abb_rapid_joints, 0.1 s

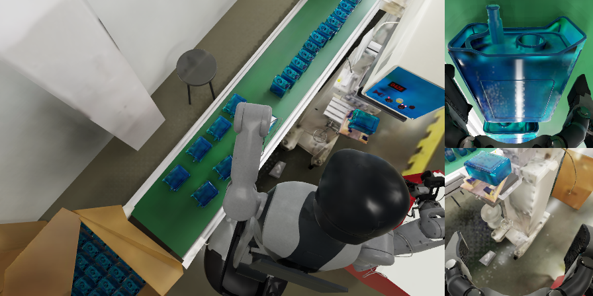R joints -95 -69 149 -118 -15 -47 73, 360 -452 239, 89 36 -28, 38 -93 1, 121. L joints 136 80 -93 -114 118 -1 12, 320 268 23, -1 0 -100, 33 94 0, 118. Camera -46 295 1290, 23 8 -97, 31 -95 0
T_ROB_R: MoveAbsJ [-94.7,-68.5,148.7,-117.7,-14.5,-47.3,73.1], vmax, fine, tool0;
T_ROB_R: g_MoveTo 120.6;
T_ROB_L: MoveAbsJ [135.7,80.0,-92.5,-114.3,117.6,-0.7,12.1], vmax, fine, tool0;
T_ROB_L: g_MoveTo 118.1;

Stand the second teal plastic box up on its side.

T_ROB_L: MoveAbsJ [135.9,80.0,-92.7,-114.3,117.5,-0.8,12.3], vmax, fine, tool0;
T_ROB_L: g_MoveTo 120.6;
